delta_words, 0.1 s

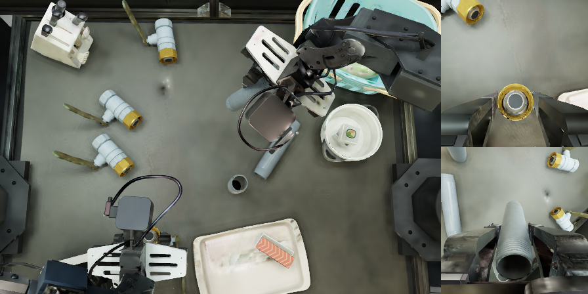R 68 547 177, -42 91 0, -76 -36 54, 33. L -120 651 -67, 1 94 35, 100 -1 -2, 38. Camera 734, 2 99 15, 100 -2 0

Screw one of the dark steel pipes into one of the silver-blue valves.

R right 0 close 33 L left 1 down 3 away 19 tipnear 10 ccw 1 close 38
